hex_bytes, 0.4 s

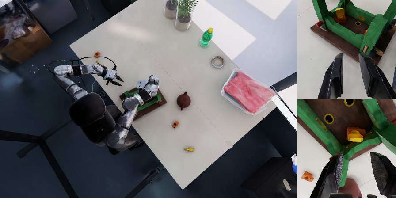R 18 1158 359, -2 100 0, 12 0 99, 40. L -173 1156 409, 81 49 -34, -38 0 -92, 23. Camera 1257, -1 97 26, 100 1 0

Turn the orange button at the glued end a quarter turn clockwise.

8107E36B87AE76742D7F6800800800800800800B78
